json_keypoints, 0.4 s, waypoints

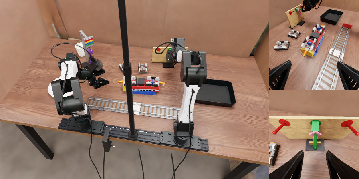R 532 -171 134, 77 15 -63, 18 -98 0, 40. L 217 184 194, 46 -76 -46, -86 -51 -1, 85. Camera -472 -96 919, 65 11 -75, 17 -99 0
{"right": {"points": [439.5, -188.9, 209.0, 526.1, -142.1, 134.1, 537.0, -200.9, 133.8]}, "left": {"points": [162.5, 275.1, 248.5, 172.3, 156.9, 193.2, 262.2, 210.3, 193.8]}}

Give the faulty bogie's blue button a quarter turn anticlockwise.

{"right": {"points": [437.7, -189.5, 210.1, 524.1, -142.6, 135.1, 535.0, -201.2, 134.8]}, "left": {"points": [162.6, 275.2, 248.6, 172.5, 157.0, 193.2, 262.3, 210.4, 193.9]}}
